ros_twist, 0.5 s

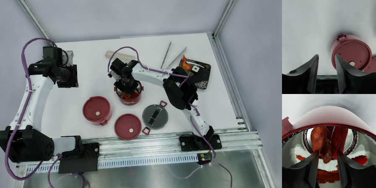R 297 41 51, 15 22 -96, 77 -64 -2, 37. L 284 301 200, 48 -1 -88, -2 -100 0, 34. Camera -151 -8 888, 46 -2 -89, -7 -100 -2

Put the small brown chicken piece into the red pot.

right_twist: {linear: {x: 0.000, y: 0.000, z: 0.088}, angular: {x: 0.00, y: 0.00, z: 0.00}}
right_gripper: {position: 0.036}
left_twist: {linear: {x: 0.000, y: 0.000, z: 0.000}, angular: {x: 0.00, y: 0.00, z: 0.00}}
left_gripper: {position: 0.034}
